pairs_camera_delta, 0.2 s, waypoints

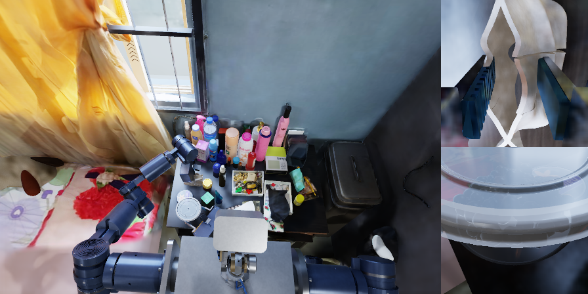R -125 316 1220, -72 -22 65, 60 -66 45, 91. L -142 150 1355, 11 57 81, -8 82 -56, 26. Camera 1265, 1 -56 -83

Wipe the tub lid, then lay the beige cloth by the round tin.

R: position x=+0 y=+0 z=+0 grip=-40 | L: position x=+0 y=-13 z=-17 rotation rx=-0.1 ry=-0.1 rz=-0.7 grip=-26
